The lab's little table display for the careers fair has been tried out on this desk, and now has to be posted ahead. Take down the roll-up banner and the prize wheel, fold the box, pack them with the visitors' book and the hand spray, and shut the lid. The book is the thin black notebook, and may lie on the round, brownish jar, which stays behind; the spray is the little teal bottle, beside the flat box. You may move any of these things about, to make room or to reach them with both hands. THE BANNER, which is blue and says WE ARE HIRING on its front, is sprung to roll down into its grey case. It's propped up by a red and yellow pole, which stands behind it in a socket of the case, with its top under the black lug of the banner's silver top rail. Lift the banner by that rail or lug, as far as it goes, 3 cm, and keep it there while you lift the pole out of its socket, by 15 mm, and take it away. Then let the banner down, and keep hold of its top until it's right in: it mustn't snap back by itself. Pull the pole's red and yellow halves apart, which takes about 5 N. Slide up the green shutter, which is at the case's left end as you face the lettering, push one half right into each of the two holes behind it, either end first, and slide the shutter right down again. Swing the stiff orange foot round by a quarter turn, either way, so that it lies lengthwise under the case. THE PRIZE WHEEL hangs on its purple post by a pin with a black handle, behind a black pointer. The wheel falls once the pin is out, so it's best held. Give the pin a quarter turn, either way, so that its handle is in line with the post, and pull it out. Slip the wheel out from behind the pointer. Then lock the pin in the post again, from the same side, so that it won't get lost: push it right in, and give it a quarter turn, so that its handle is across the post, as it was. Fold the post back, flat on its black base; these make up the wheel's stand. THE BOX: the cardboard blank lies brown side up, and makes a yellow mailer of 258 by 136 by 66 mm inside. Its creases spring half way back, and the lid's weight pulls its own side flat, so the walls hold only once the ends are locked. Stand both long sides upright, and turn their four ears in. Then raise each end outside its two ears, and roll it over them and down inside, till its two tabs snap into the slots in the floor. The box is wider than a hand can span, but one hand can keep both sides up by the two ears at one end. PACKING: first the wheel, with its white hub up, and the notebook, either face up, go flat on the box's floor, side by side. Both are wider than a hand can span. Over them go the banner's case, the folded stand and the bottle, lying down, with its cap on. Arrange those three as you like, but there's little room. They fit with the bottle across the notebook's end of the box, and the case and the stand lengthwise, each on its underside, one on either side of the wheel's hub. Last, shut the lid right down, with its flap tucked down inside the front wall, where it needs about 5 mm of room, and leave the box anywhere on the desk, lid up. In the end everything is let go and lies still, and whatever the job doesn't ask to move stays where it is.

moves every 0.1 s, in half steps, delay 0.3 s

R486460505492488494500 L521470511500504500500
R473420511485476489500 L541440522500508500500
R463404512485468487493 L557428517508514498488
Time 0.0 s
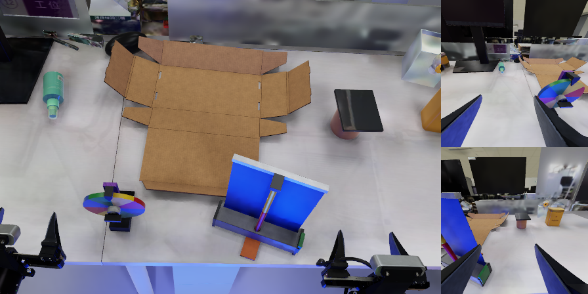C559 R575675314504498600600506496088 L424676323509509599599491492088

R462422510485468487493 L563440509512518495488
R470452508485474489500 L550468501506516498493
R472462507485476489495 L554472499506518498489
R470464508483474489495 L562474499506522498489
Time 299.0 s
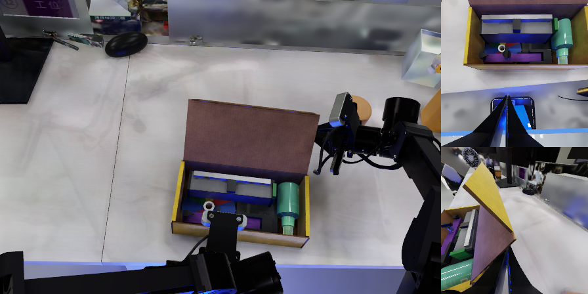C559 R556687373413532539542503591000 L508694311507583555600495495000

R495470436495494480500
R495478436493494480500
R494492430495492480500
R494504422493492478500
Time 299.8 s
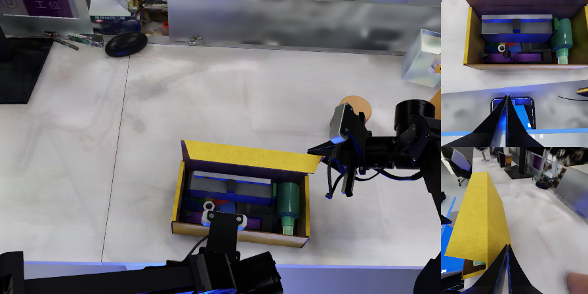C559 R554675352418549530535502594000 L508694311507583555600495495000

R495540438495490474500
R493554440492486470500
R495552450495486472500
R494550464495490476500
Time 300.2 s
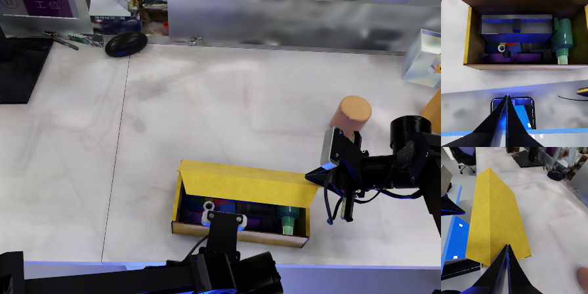C559 R553677341422557525532501595000 L508694311507583555600495495000

R492552470497494476500
R495536482497496482500 L502502508488500501500
R504518494499500490500 L503504518476500501500
R508508500 L505508522466500502500
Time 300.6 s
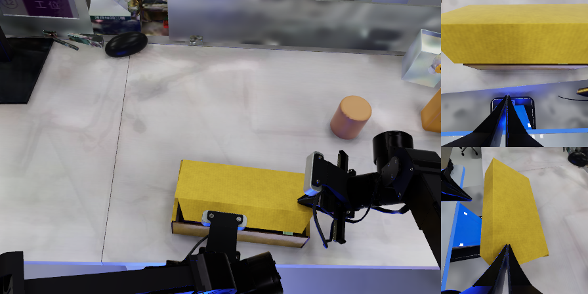C559 R550686332430569517524501597000 L508694311507583555600495495000

R508506500 L503512520464502504500
R508506500 L503512516464504504500
R506506498 L503512514462506504500
R506506498 L503510518474504503500
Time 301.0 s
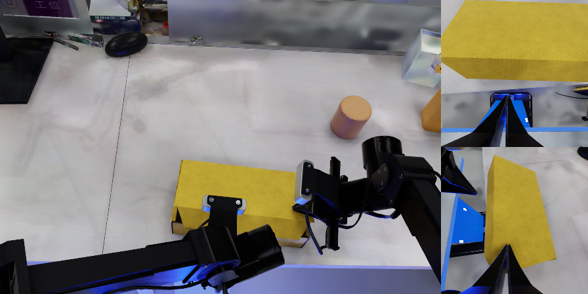C559 R549688330432572516522500598000 L509694316505590544600495499000

R504504498 L503508520486504503500
L505506520494504500500
L507504522
L507504524
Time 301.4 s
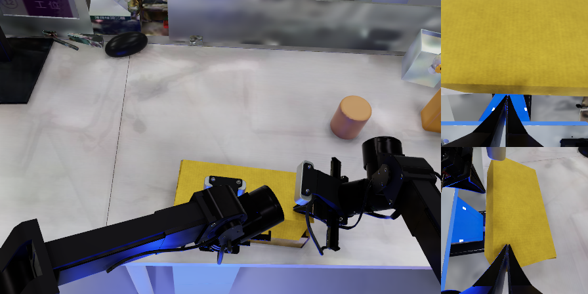C559 R550689330433573516522499598000 L509695320504596529600496500000

L507502524
L507498524
L507498528
L508498532
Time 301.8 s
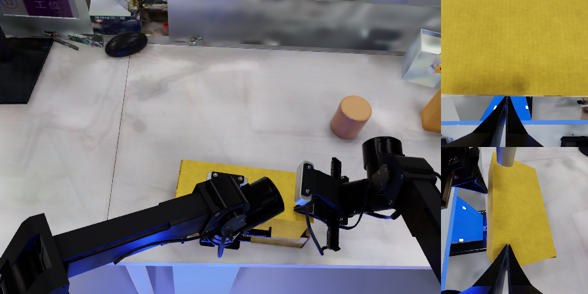C559 R550689330434573516522499597000 L509696322503597524600497497000

L508498532506500498500
L507496528506500498500
L507496524506500498500
L505496518506498498500
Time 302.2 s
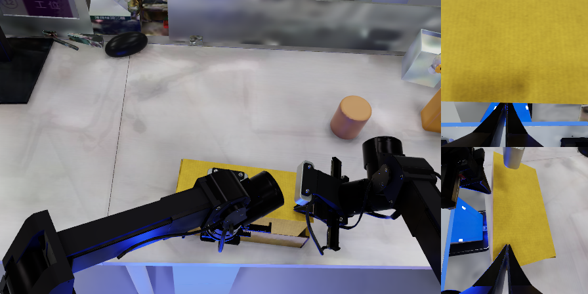C559 R550689330434573516522499597000 L509697324503597524600497497000

L505498516
L505498516
L505498516
L505496514
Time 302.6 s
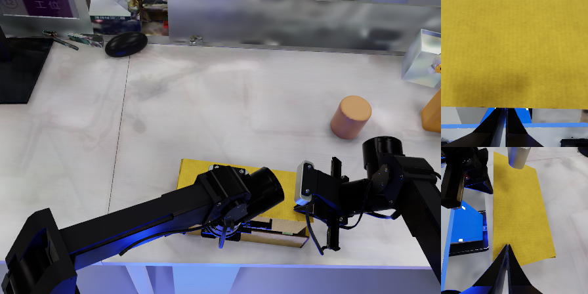C559 R550689330434573516522499597000 L510697326503597524600497497000

L505496512
L502498506
hold
hold
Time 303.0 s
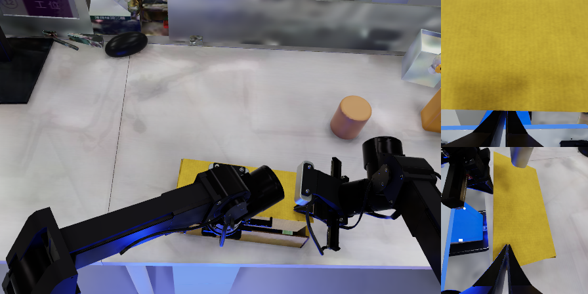C559 R550689330434573516522499597000 L510697327504597525600497497000

R500504500
R500510500500502500500 L496502498500502502500
R500512500 L496502498
R500510500 L496502496
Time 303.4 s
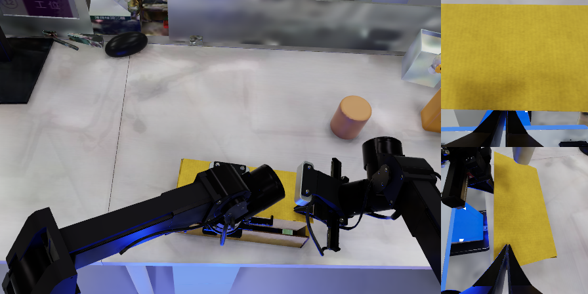C559 R550689330434573516522500597000 L510696327504596526600496497000

R500510500 L498500494
R500512500 L498500494
R500508500 L498498494
L498498496
